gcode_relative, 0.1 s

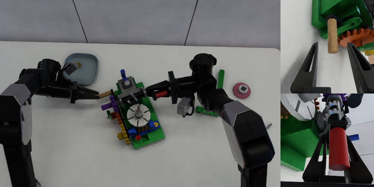R 388 -20 132, -17 98 -9, 34 15 93, 23. L 403 175 51, 0 -96 -29, -62 -23 75, 45. Camera 71 4 894, 38 1 -93, 3 -100 0

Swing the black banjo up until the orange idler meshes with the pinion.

T1 G91 G1 X-0.3 Y-0.1 Z-0.1 A0.0 B0.0 C0.0 S0.0
T2 G91 G1 X0.0 Y-2.8 Z-1.1 A0.0 B0.0 C0.0 S45.1
